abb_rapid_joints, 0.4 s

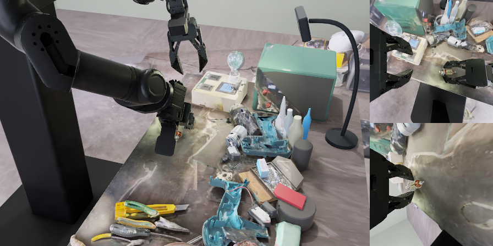R joints -9 -13 55 -68 -161 -7 -45, 190 87 19, -17 65 -74, -99 -13 11, 40. L joints 21 37 -43 -128 -71 68 -65, 189 221 131, 17 5 -98, -95 -25 -17, 52. Camera 498 -788 673, -26 78 -57, 95 31 0
T_ROB_R: MoveAbsJ [-8.7,-12.9,54.6,-67.9,-161.3,-7.3,-45.1], vmax, fine, tool0;
T_ROB_R: g_MoveTo 39.7;
T_ROB_L: MoveAbsJ [21.0,37.1,-42.8,-127.5,-70.5,67.7,-64.7], vmax, fine, tool0;
T_ROB_L: g_MoveTo 51.7;

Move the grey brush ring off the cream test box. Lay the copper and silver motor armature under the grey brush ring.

T_ROB_R: MoveAbsJ [-9.3,-12.1,54.8,-65.5,-161.4,-5.7,-44.7], vmax, fine, tool0;
T_ROB_R: g_MoveTo 28.2;
T_ROB_L: g_MoveTo 52.3;
